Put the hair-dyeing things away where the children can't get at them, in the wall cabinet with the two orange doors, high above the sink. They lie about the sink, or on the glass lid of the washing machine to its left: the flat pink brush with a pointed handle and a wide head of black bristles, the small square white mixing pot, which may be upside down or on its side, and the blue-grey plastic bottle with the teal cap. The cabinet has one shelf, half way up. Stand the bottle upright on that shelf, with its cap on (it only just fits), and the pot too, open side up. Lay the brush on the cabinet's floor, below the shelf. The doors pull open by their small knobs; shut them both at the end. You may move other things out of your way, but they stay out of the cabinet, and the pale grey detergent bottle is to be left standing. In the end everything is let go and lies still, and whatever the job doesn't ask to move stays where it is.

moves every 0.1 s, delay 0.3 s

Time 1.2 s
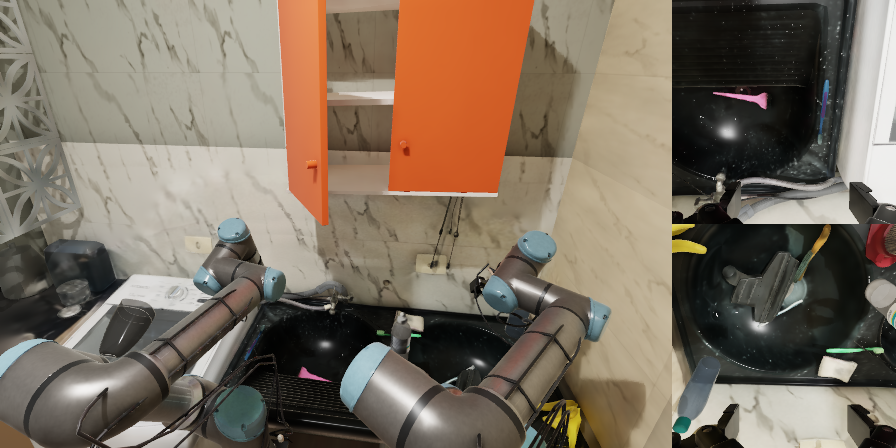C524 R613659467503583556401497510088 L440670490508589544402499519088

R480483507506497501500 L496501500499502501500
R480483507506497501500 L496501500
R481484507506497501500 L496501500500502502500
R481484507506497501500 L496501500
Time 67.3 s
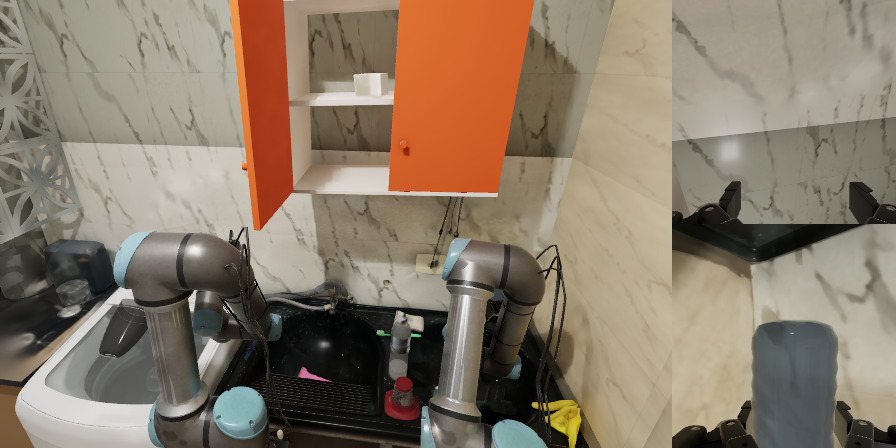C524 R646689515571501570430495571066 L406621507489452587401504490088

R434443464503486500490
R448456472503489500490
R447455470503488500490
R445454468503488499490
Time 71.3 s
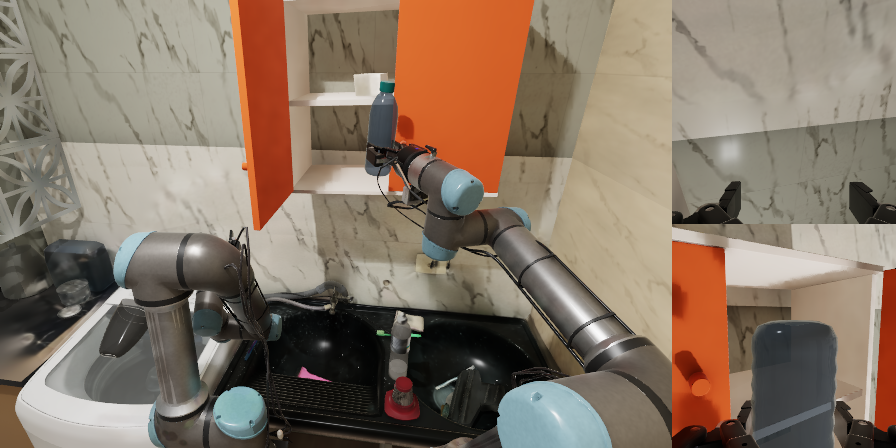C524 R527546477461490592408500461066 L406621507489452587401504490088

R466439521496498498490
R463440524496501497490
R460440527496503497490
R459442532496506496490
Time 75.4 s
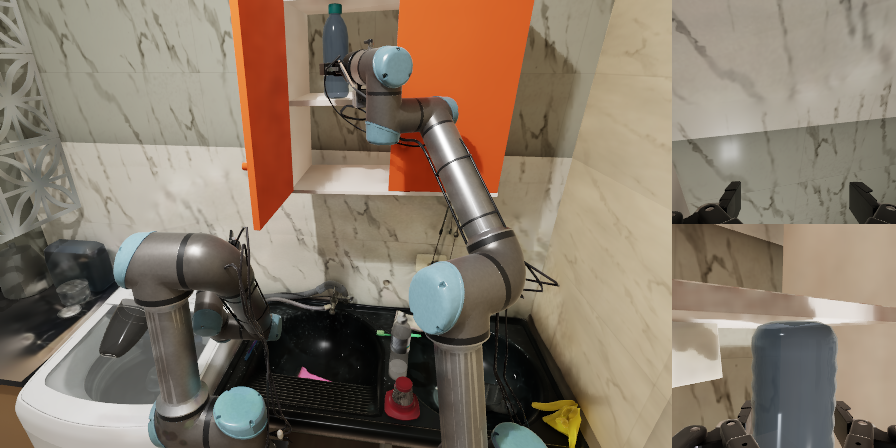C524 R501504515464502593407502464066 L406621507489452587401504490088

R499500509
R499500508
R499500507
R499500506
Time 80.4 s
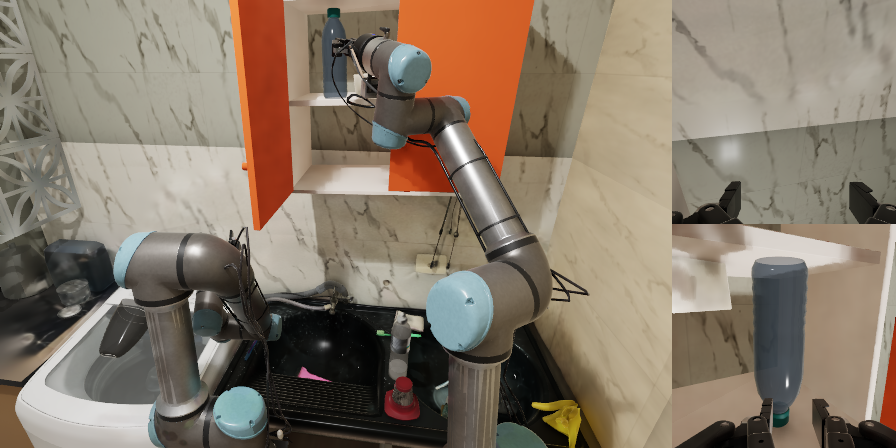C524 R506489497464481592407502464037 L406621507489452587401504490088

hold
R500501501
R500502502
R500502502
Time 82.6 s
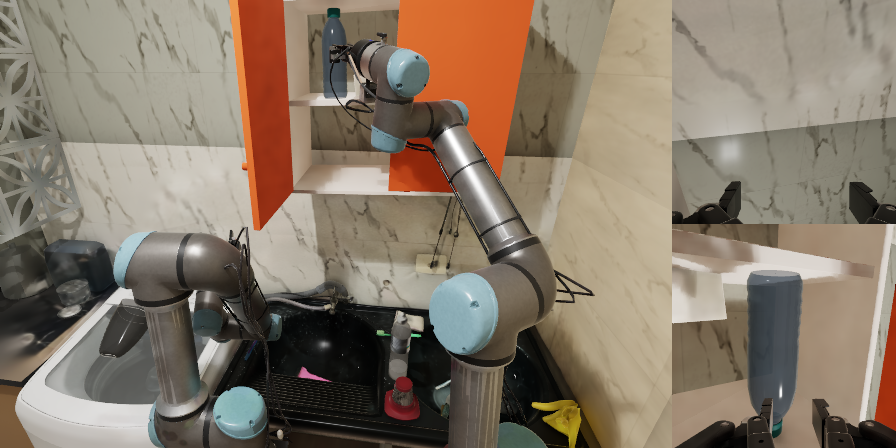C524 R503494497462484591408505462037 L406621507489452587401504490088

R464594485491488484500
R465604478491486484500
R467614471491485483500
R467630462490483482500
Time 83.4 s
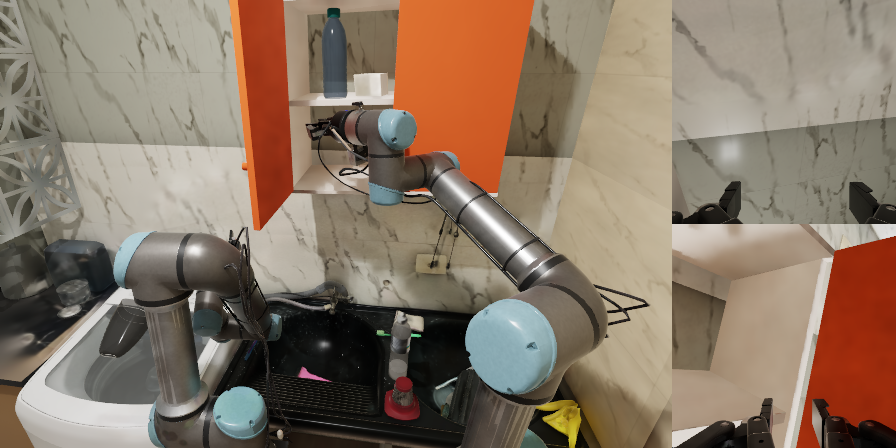C524 R485542490442511581422521441037 L406621507489452587401504490088

R487596459493488489500
R490592458493488490500
R493583460494489491500
R495575462495490493500
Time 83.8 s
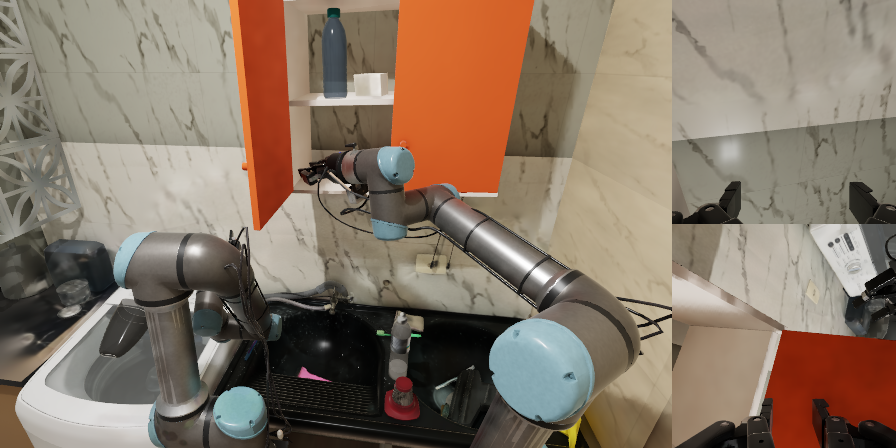C524 R479569480435524572432525431037 L406621507489452587401504490088

R497560469496492494500
R498541478497494496500
R499525487498497498500
R499514493
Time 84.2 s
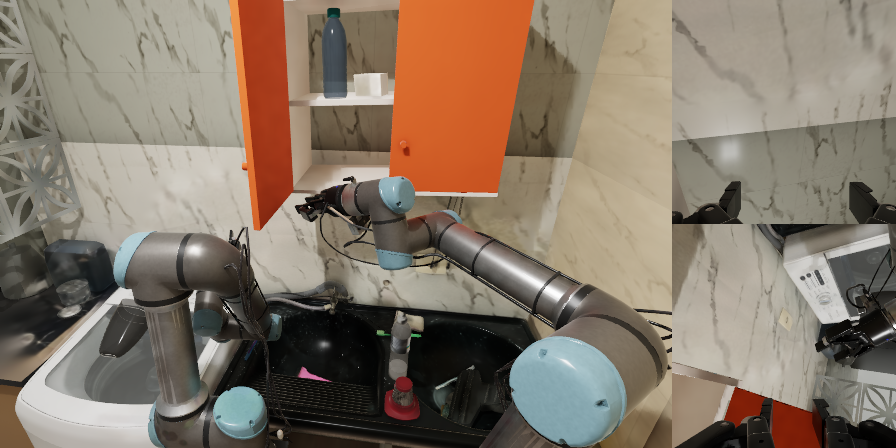C524 R477589471431533564441526423037 L406621507489452587401504490088

R499507497
R499504498
R500502499
hold
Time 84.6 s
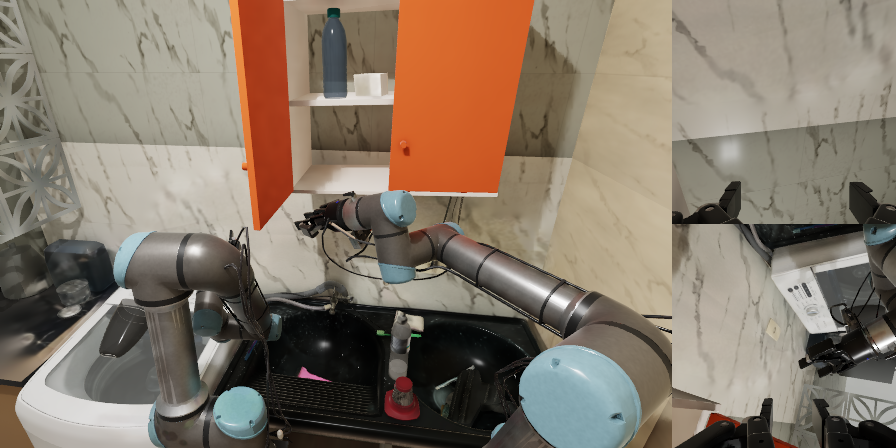C524 R477597467429535561444526421037 L406621507489452587401504490088

hold
hold
hold
R498504505499500499500
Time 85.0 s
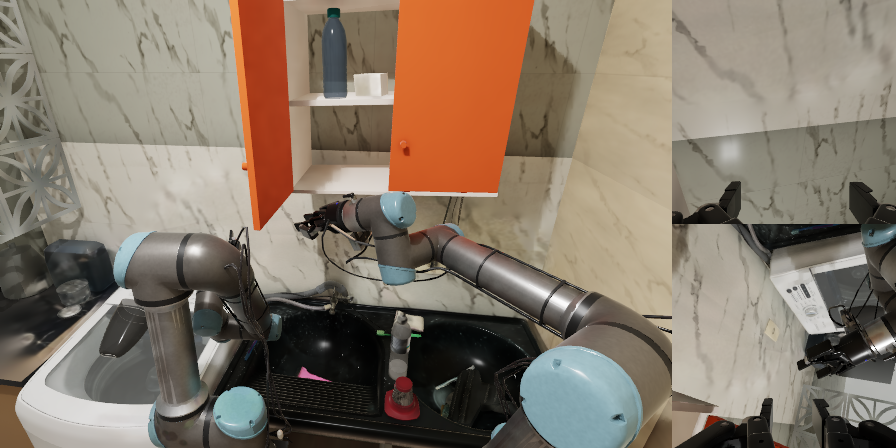C524 R477597466429536561444525421037 L406621507489452587401504490088

R493515516497501496500
R487535534494502492500
R479559555490503487500
R472587574486503482500
R468616589482504476500
R474598572485503480500
R475620578483503477500
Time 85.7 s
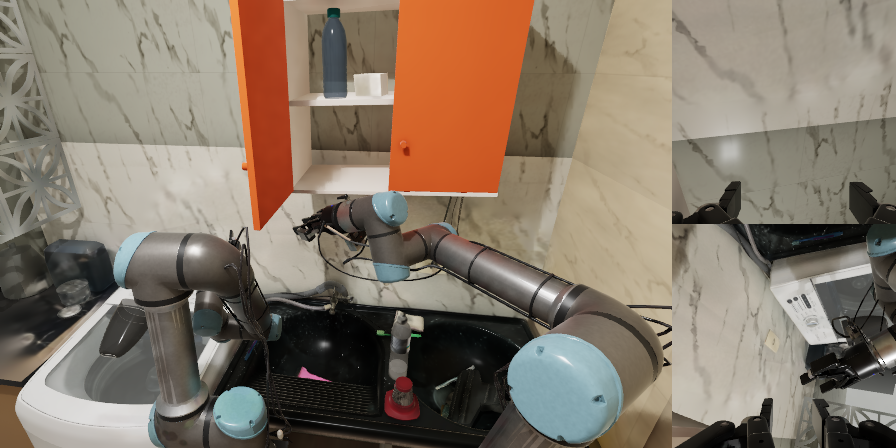C524 R474605473432542560445525420037 L406621507489452587401504490088

R483591556487502483500
R482619564484502478500
R488593548488501483500
R488627556484501478500
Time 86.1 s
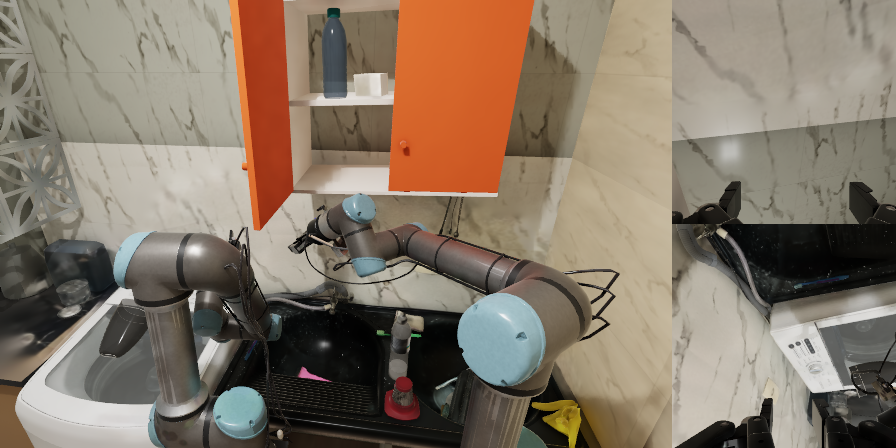C524 R468630492443561554447522419037 L406621507489452587401504490088

R492600542487501483500
R494634547483500477500
R497605535487500482500
R501639538483499477500
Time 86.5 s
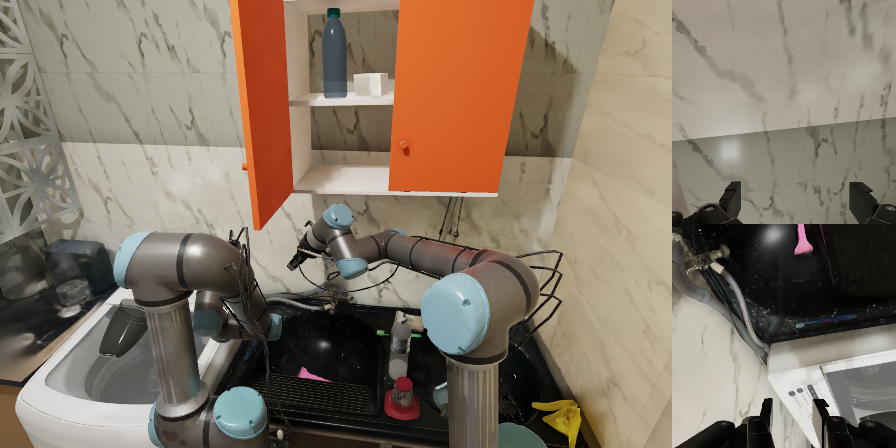C524 R465655505454576547449520417037 L406621507489452587401504490088

R502608527487499482500
R507640527483498477500
R507608519487498482500
R513636516483497478500
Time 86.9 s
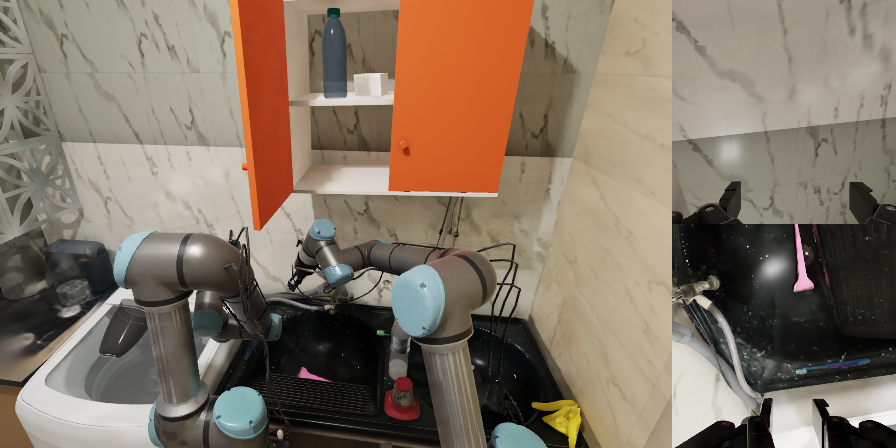C524 R464684515468587536452517414037 L406621507489452587401504490088

R511605511487498483500
R517628507484497480500
R523641501482496478500
R520616499485496482500
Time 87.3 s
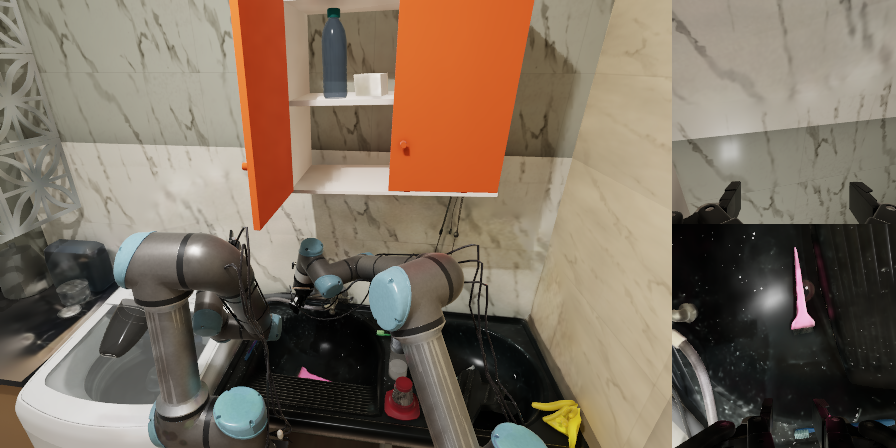C524 R466713520482596524456514411037 L406621507489452587401504490088

R524621494484495481500
R526613490485495482500
R526604488486495484500
R522584489489496487500
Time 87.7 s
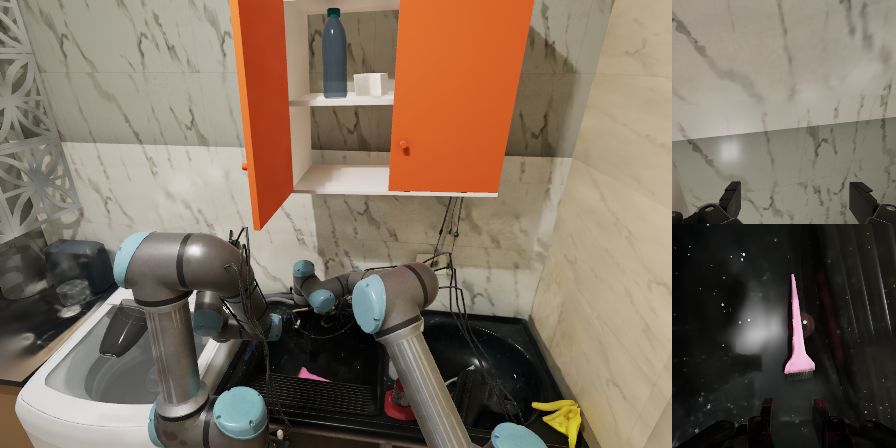C524 R470743521497599510460508409037 L406621507489452587401504490088

R516557492492498491500
R510534495495499495500
R505518497497499497500
R503510499
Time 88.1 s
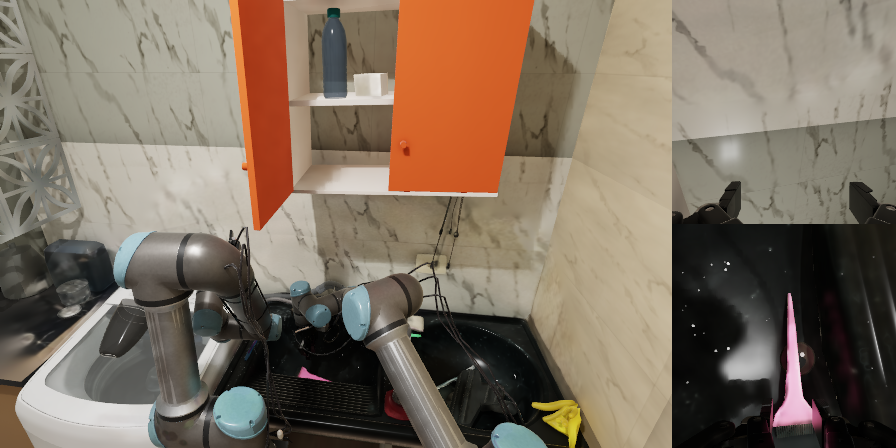C524 R476767519510599498464502407037 L406621507489452587401504490088

R502505500
R501503500
R501502500
hold
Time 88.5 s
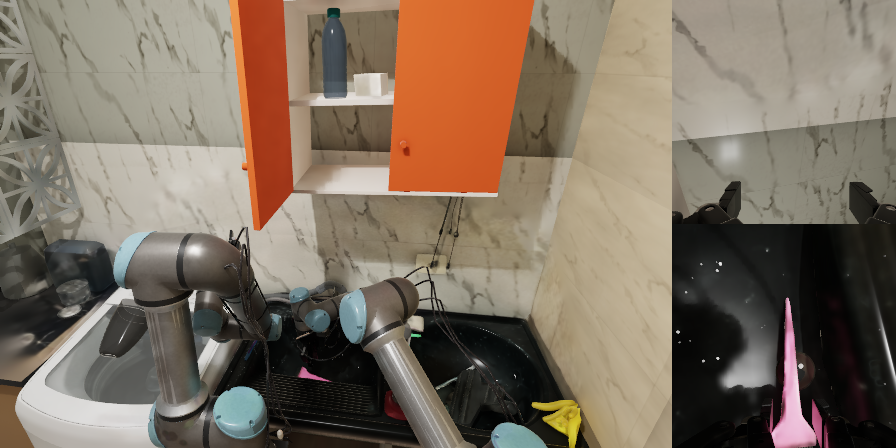C524 R477773518513599495465500406037 L406621507489452587401504490088

hold
hold
hold
hold
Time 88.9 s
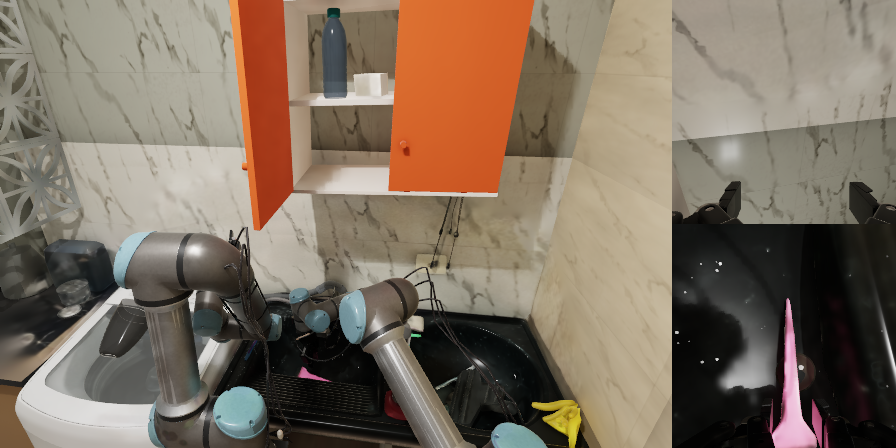C524 R478774518513599495465500406037 L406621507489452587401504490088

R500500500
R500501500
R500502500
R500504500
R500505499
R500505499
R500505499
R500504499
R500505499
R500505499499500499500
R500505499
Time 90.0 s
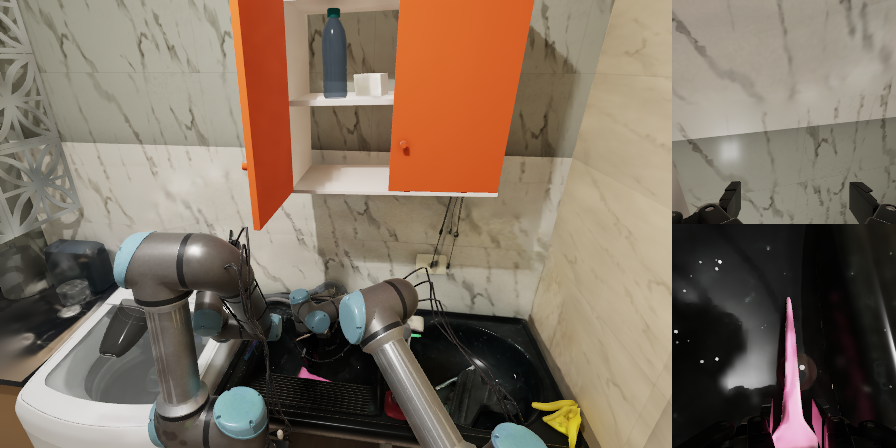C524 R478775518513599495465500406037 L406621507489452587401504490088

R500505499
R500504500
R500504499
R500504499
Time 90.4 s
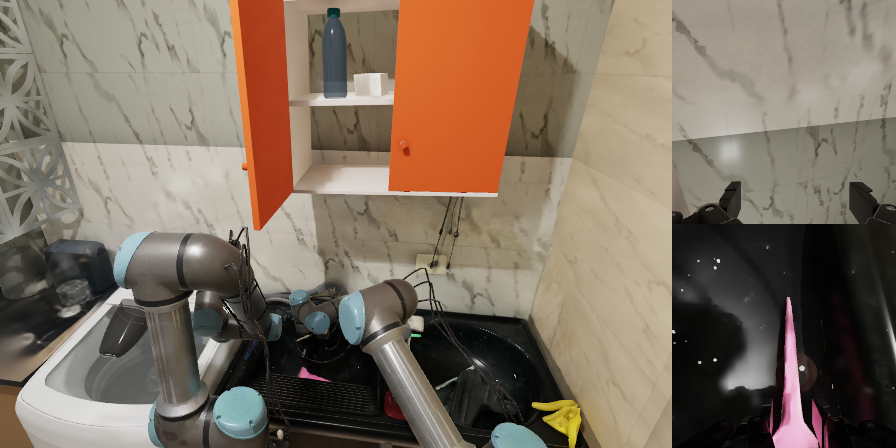C524 R478776518514599494465499406037 L406621507489452587401504490088

R499504499499499500500
R499504499
R499504500
R499504499
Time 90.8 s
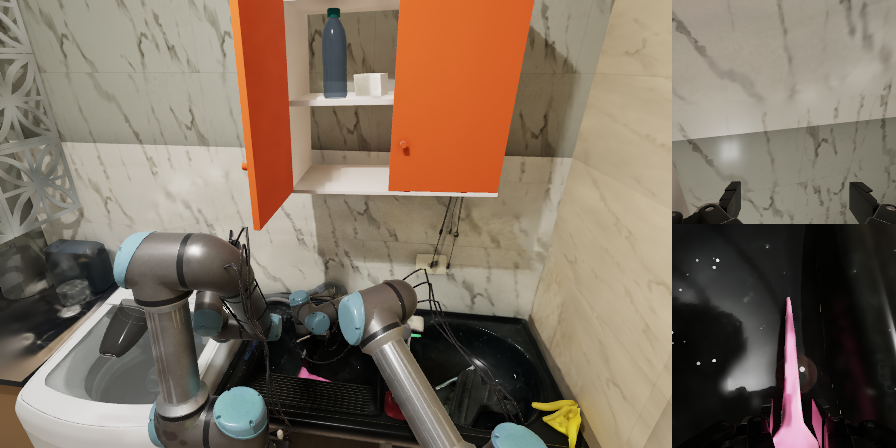C524 R478777518514599494465499406037 L406621507489452587401504490088

R499504499
R500505499499499499500
R500504499
R500504499
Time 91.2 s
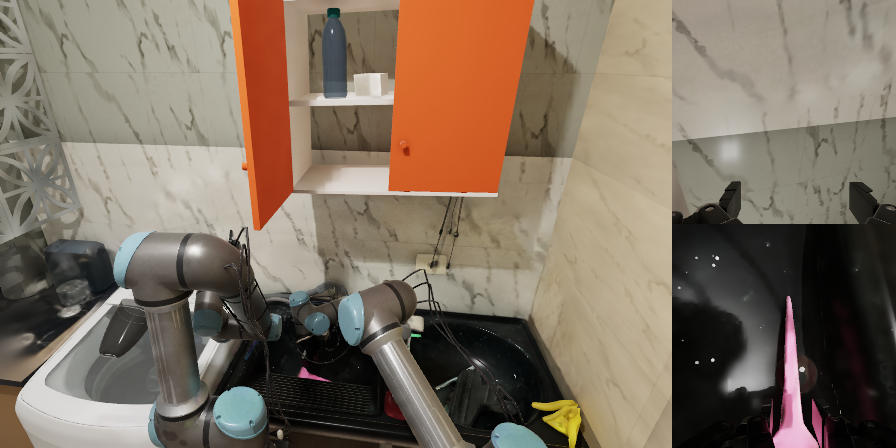C524 R478778517514599494466499406037 L406621507489452587401504490088

R500504499
R499504499
R499504499
R499504499
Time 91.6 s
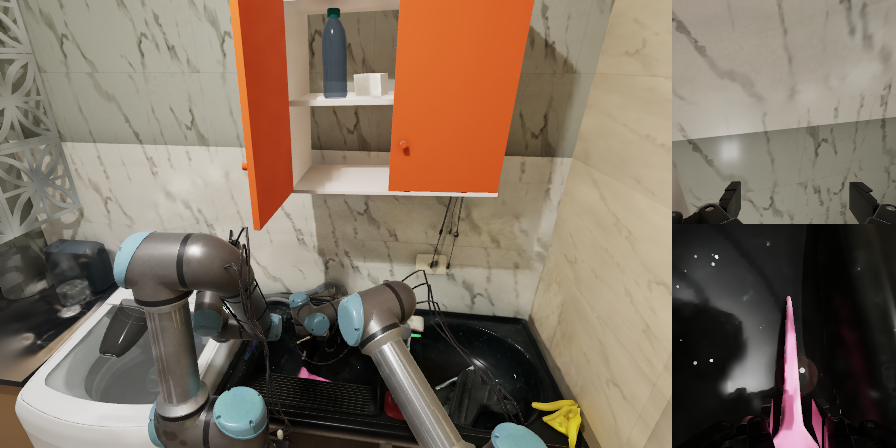C524 R478779517515599493466498406037 L406621507489452587401504490088

R499504499
R499505500
R499504500
R499504500499499499500
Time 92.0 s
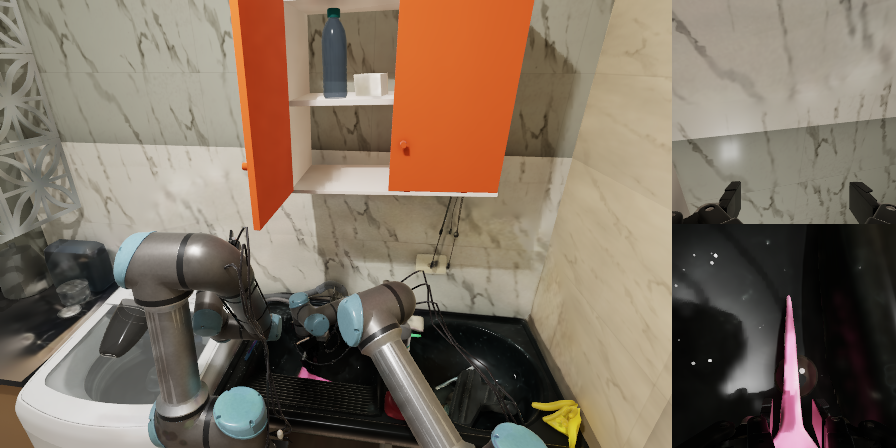C524 R478779517515599493466498406037 L406621507489452587401504490088

R499504500
R499504499
R500504499
R500504499
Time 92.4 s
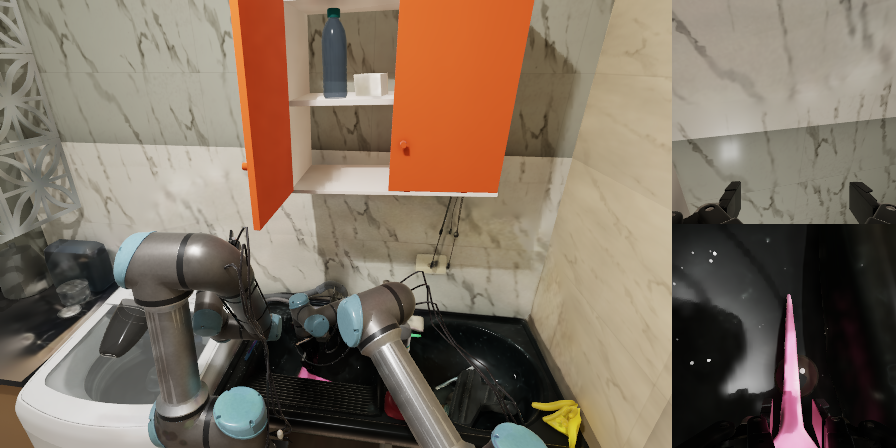C524 R478780517515599493467498406037 L406621507489452587401504490088

R500504499
R500505499
R499504499
R499504499
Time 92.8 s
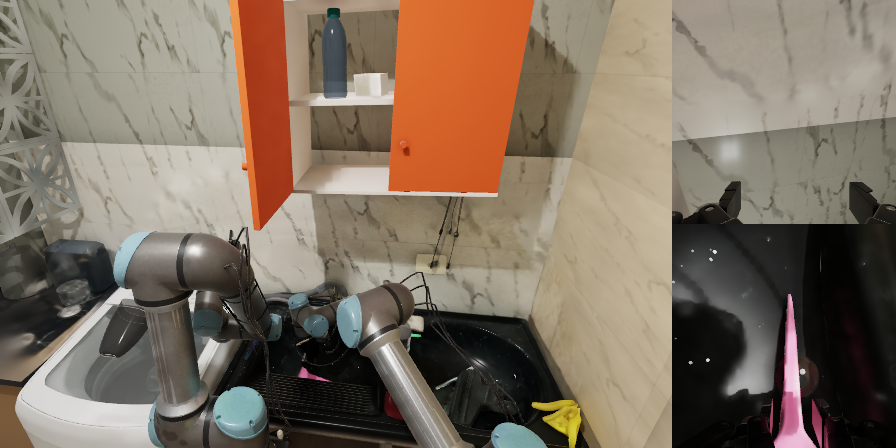C524 R478781517516598492467498406037 L406621507489452587401504490088

R499504499499500499500
R499504499
R499504499
R500504499
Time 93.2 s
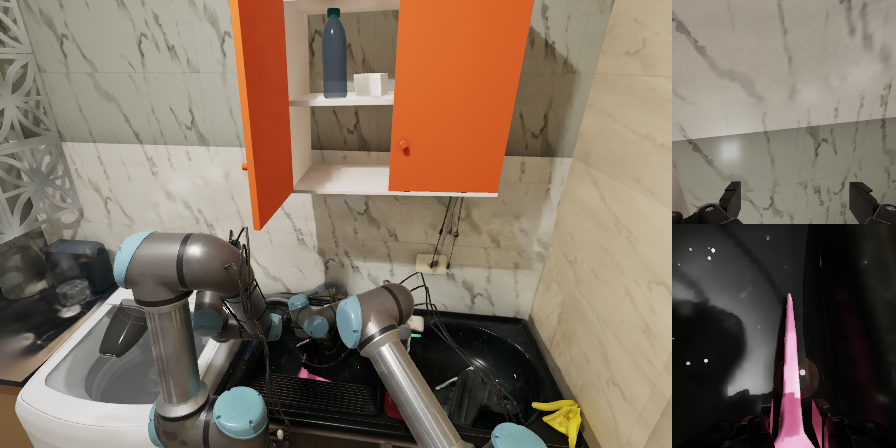C524 R478782517516598492467498406037 L406621507489452587401504490088

R500504499
R500505499
R499504499499499500500
R499504500
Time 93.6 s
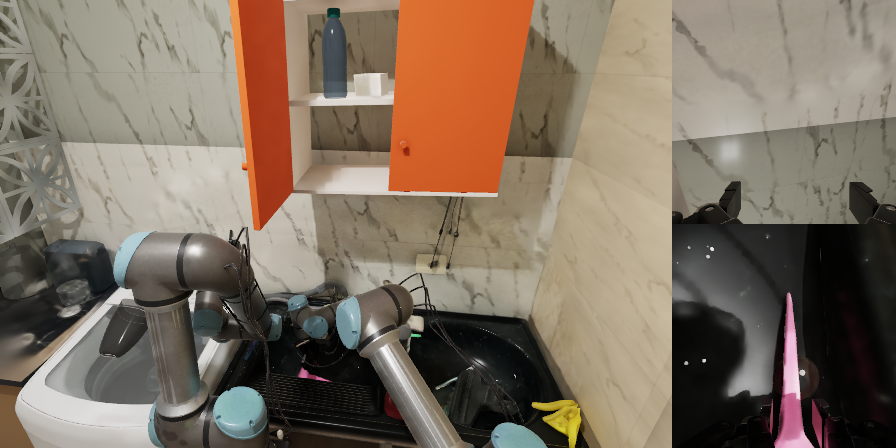C524 R478783517517598491467497406037 L406621507489452587401504490088

R499504500
R500504499
R500504499
R500505499
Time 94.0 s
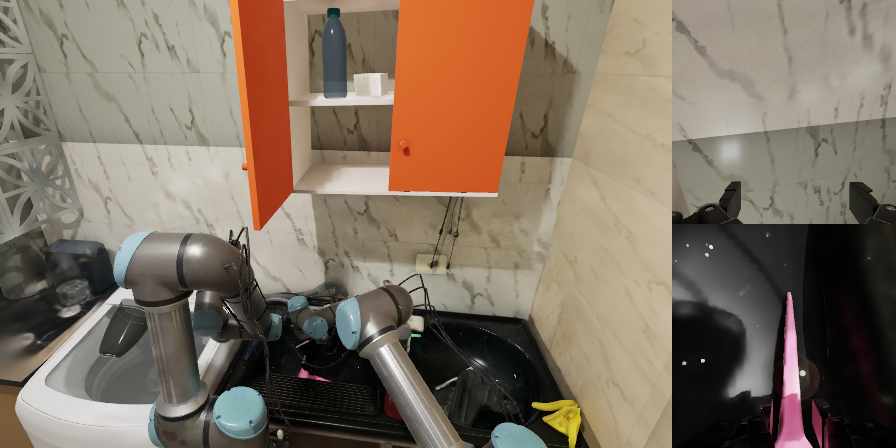C524 R478784517517598491467497405037 L406621507489452587401504490088

R500505500
R500505500
R500504500
R500504500
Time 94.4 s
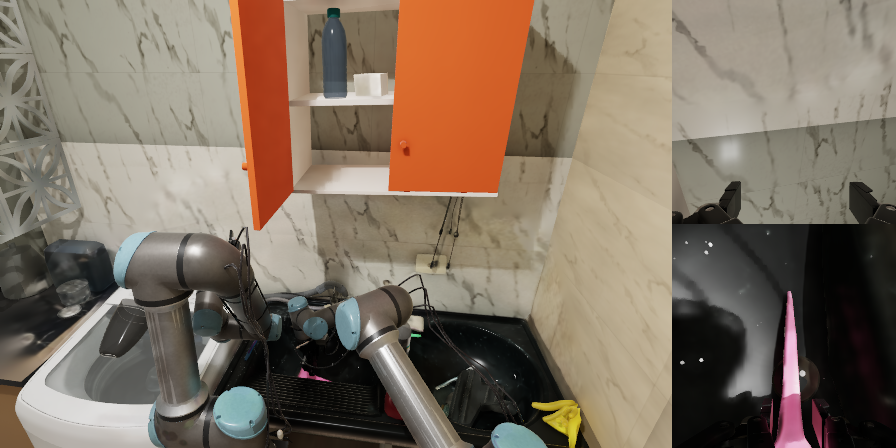C524 R478785517517598491468497405037 L406621507489452587401504490088

R500504499
R500504499
R500504499
R500504499
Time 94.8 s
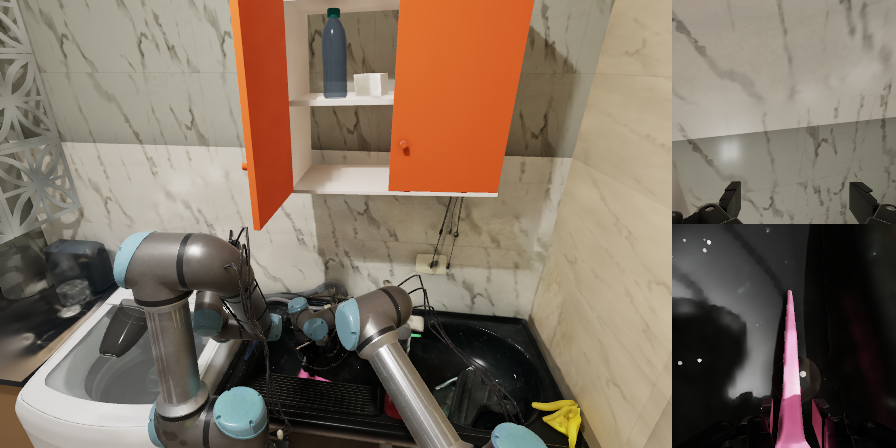C524 R478786517517598491468496405037 L406621507489452587401504490088

R500505499
R500505499
R500504499
R500503499
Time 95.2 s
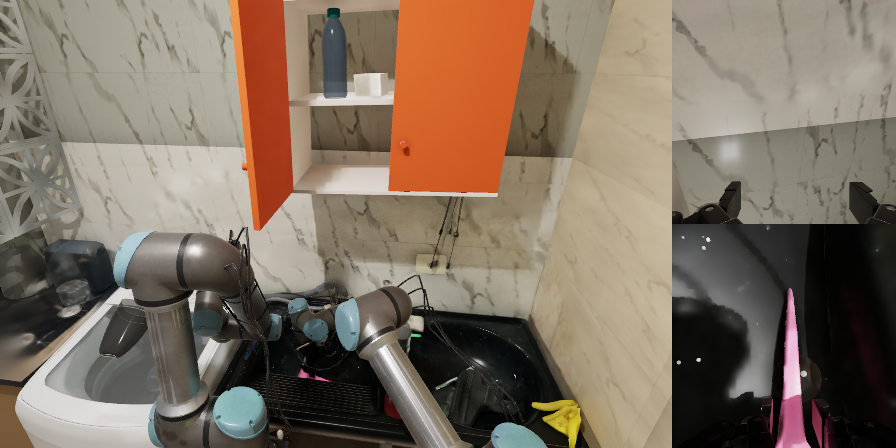C524 R478787517517598491468497405037 L406621507489452587401504490088

R500503499
R500503499
R500504499
R501504499
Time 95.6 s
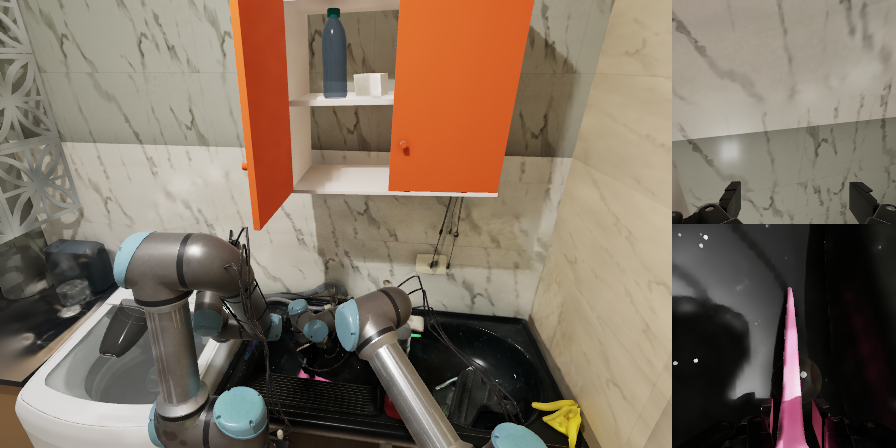C524 R478788517517598491468496405037 L406621507489452587401504490088

R501504499
R501504499
R501504498
R501504498
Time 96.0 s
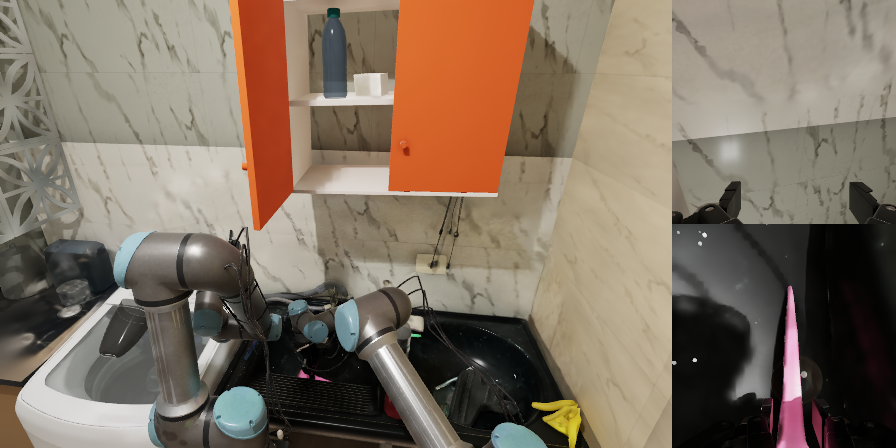C524 R478788517517598491468497405037 L406621507489452587401504490088

R501504498
R501504499
R501504499
R501505499
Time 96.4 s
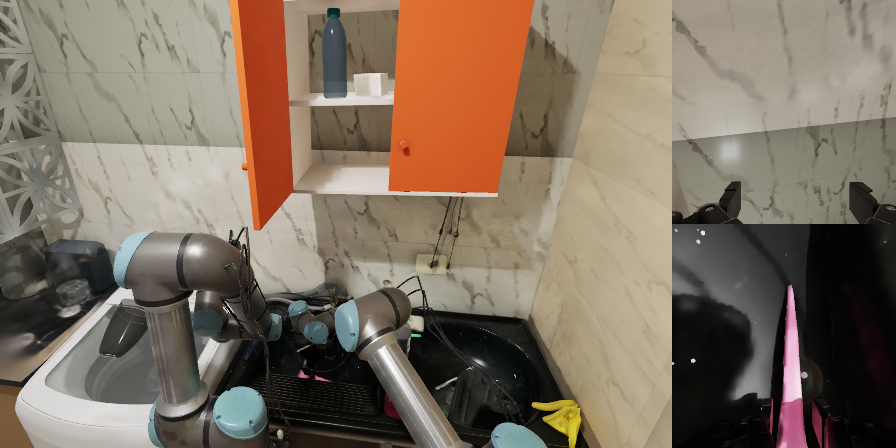C524 R478789517517598491468497405037 L406621507489452587401504490088

R501504499
R500504499
R500504499
R500504499
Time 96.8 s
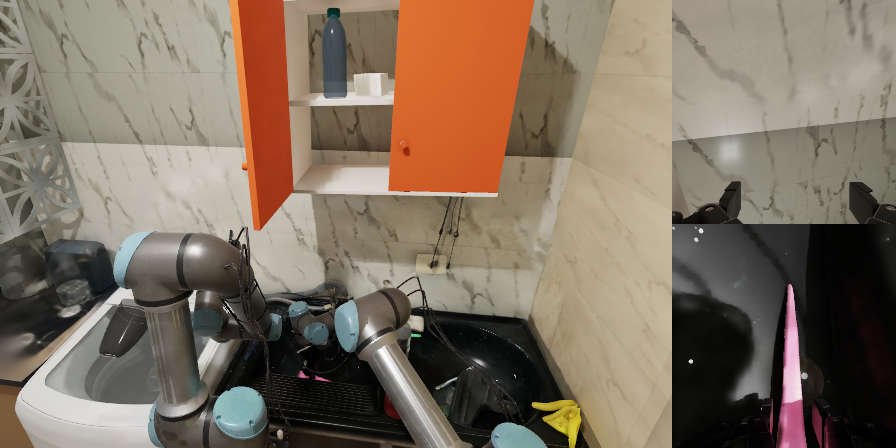C524 R478790517517598491468496405037 L406621507489452587401504490088

R500504499
R500504500
R500504500
R500504500
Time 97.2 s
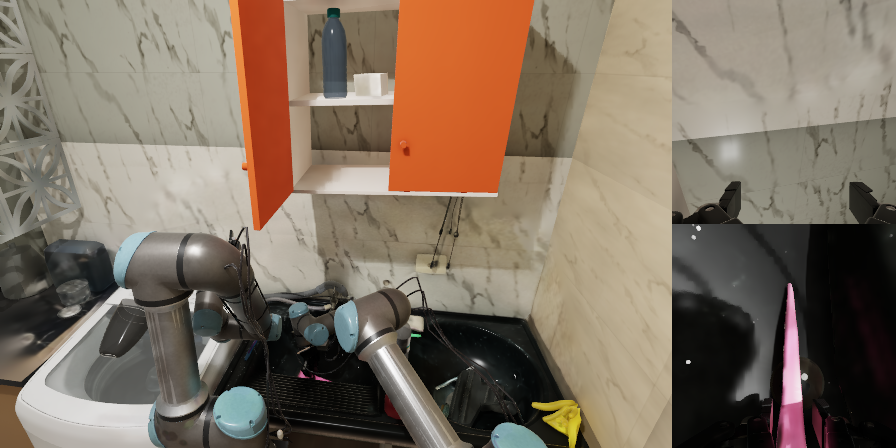C524 R479791516517598491468496405037 L406621507489452587401504490088

R500503500
R500502500
R500503500
R499502500
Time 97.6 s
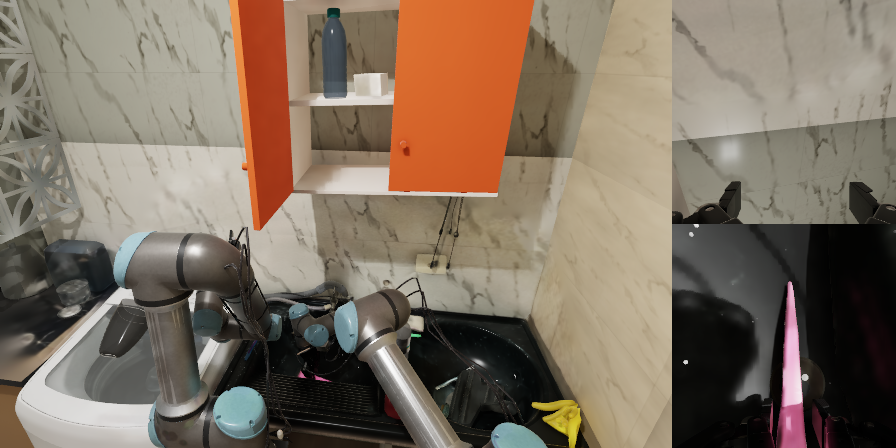C524 R479792516517598491468496405037 L406621507489452587401504490088

R499503500
R499503500
R500503500
R500503500
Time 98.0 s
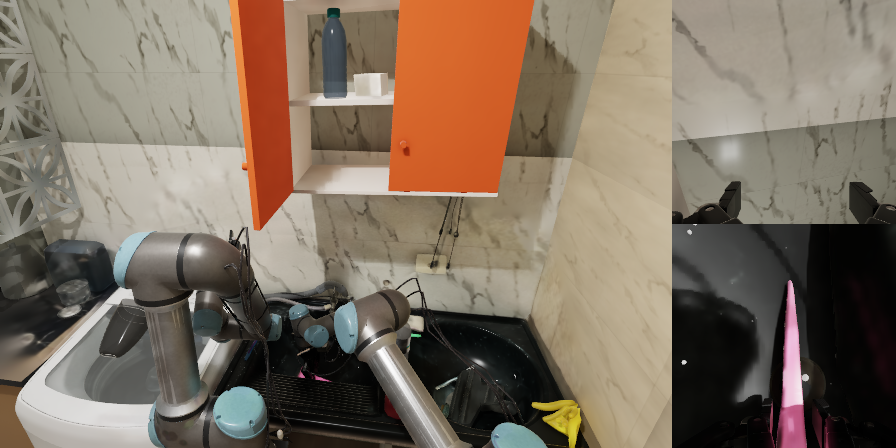C524 R479793516517598491468496405037 L406621507489452587401504490088

R500503500
R500502500
hold
hold
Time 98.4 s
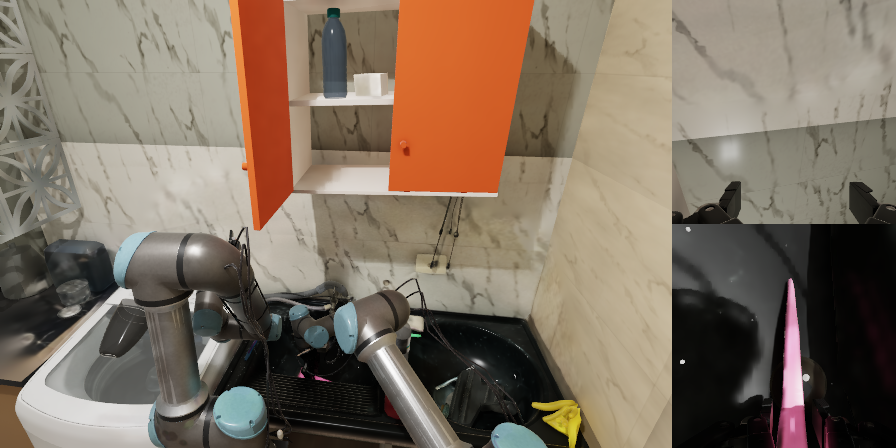C524 R479794516517598491468496405037 L406621507489452587401504490088

R500500500500500499464
R500500500500500499464
R500500500500500499464
hold
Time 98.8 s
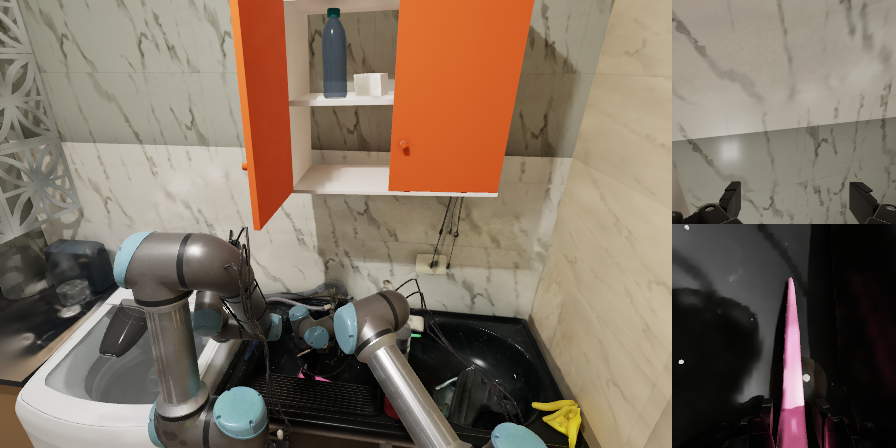C524 R479794516517598491468496405037 L406621507489452587401504490088

R499500499500500500473
R499500499500500500476
R500500499500500500476
R500500499500500500476
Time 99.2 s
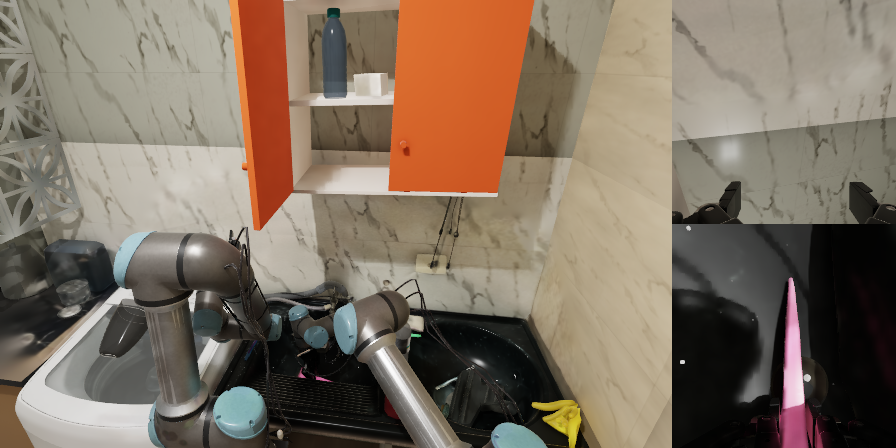C524 R479794517517598491468497405025 L406621507489452587401504490088

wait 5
R500499500
R500498500
R500497500
R500496500
R500495500
R500495501
R499495501
R499496502
R499496502
R499496502
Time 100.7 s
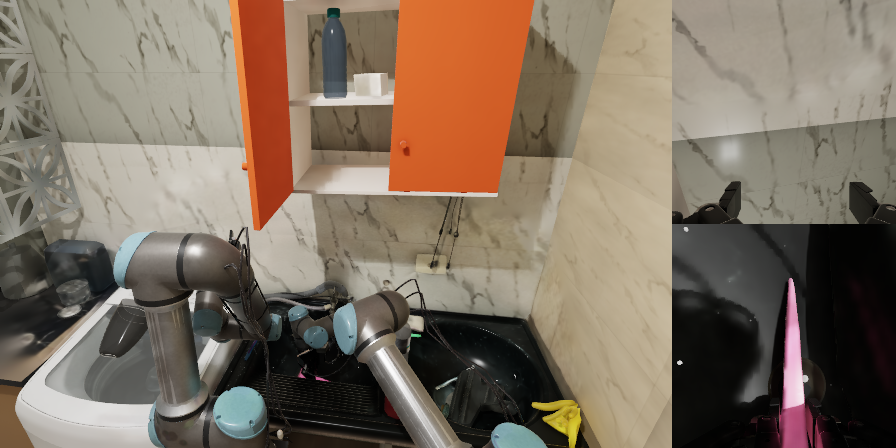C524 R479794516518598490468496405025 L406621507489452587401504490088

R499496502
R499497502
R500498501
hold
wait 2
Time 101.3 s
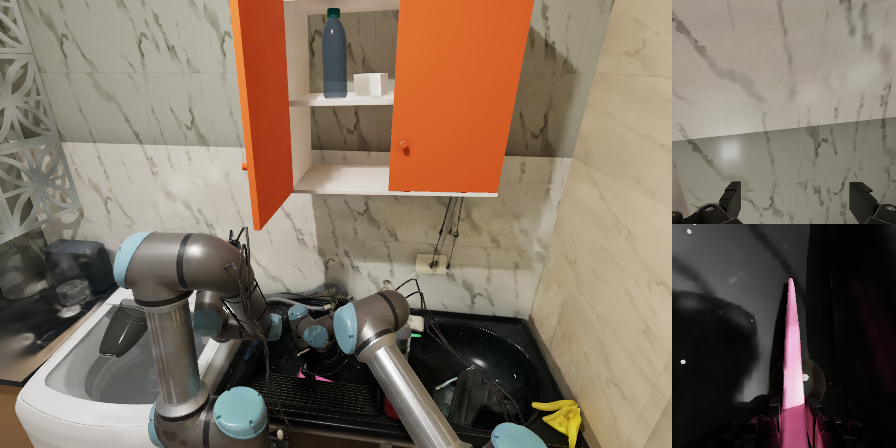C524 R478793516517598490468497405025 L406621507489452587401504490088

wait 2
R500497500
R500492500
R499479501
R498467502
R498458502
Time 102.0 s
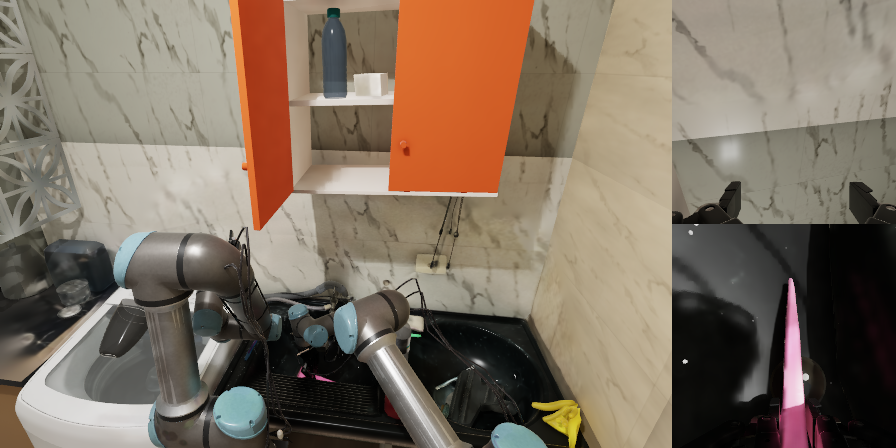C524 R478793516517598491468497405025 L406621507489452587401504490088

R498451502
R498457502
R498464501
R498476501
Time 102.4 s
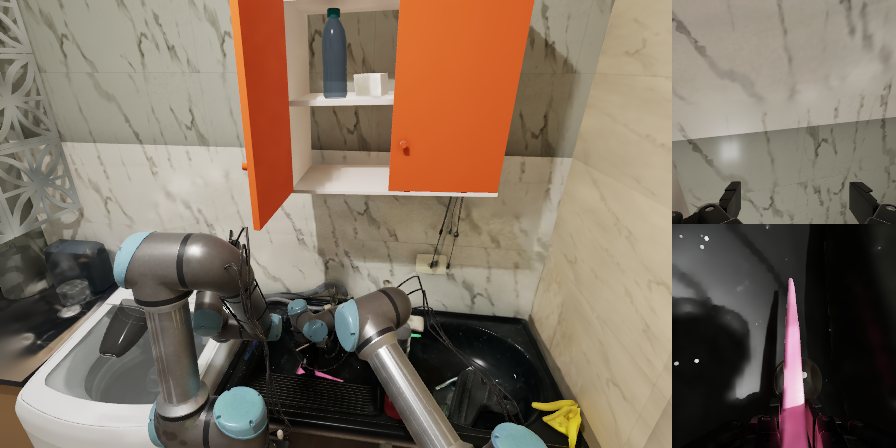C524 R478786517517598491468497405025 L406621507489452587401504490088

R499485501
R499491501
R499495501
R499497500
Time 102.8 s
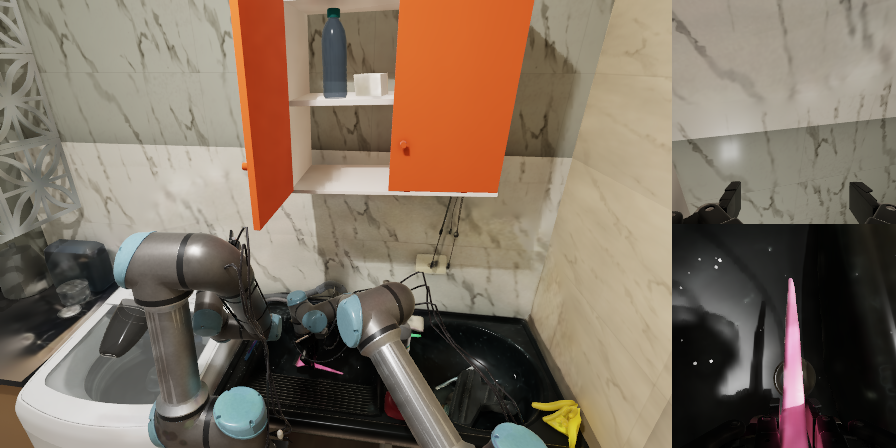C524 R478777517517598491468497405025 L406621507489452587401504490088

R499498500
hold
hold
hold
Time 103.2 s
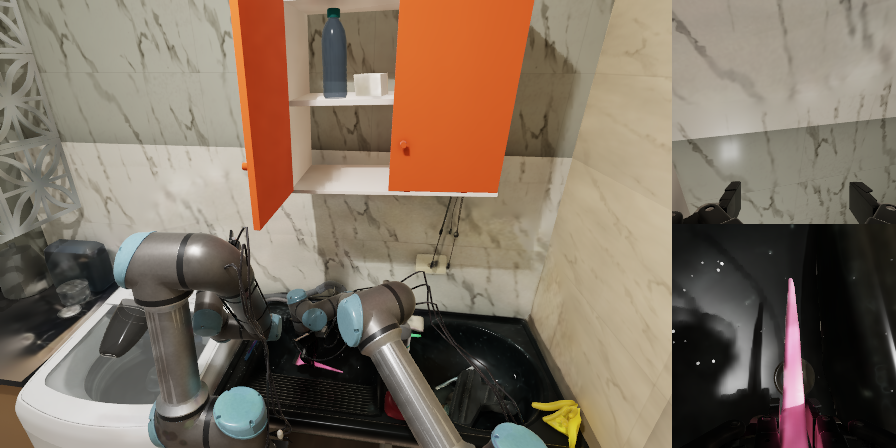C524 R478776517517598490468497405025 L406621507489452587401504490088

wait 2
R499493500
R499485500
R500465497502499499490
R501447494503498499490
R505430488506496498490
R509420482509494497490
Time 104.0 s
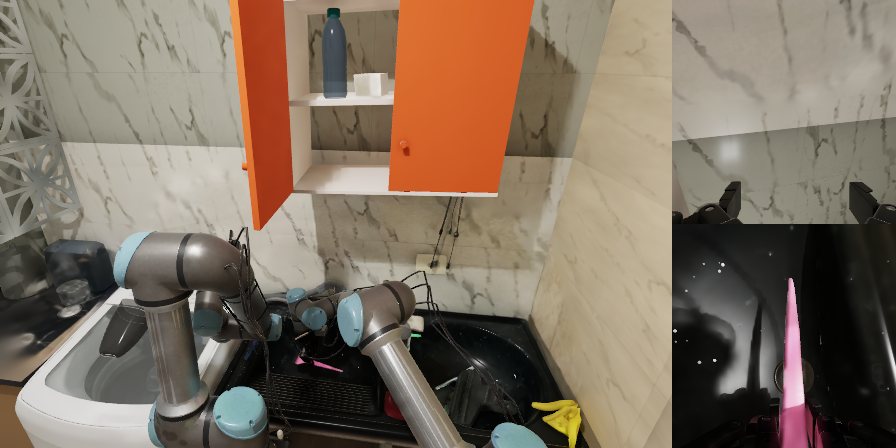C524 R477774517517598491468497405025 L406621507489452587401504490088

R513414478511492496490
R511433482510493496490
R513431481511493496490
R514429480512492496490
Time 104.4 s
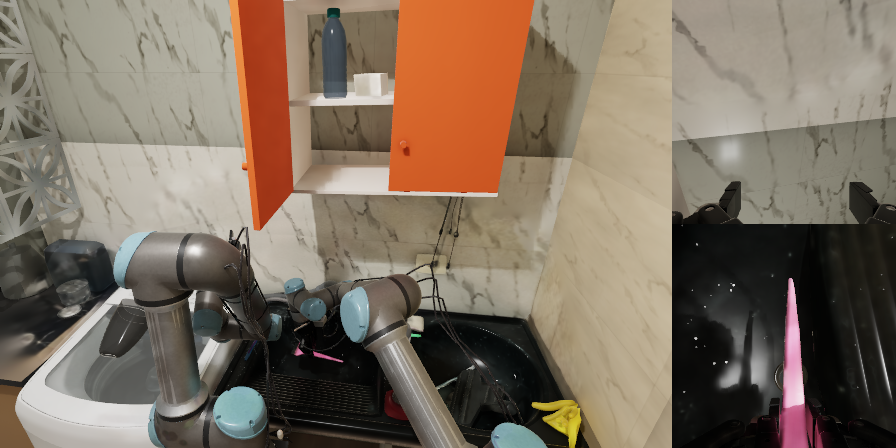C524 R478759515519598495470501404025 L406621507489452587401504490088

R516422478513491496490
R518415476514490496490
R515434481511492497490
R516432480511492497490
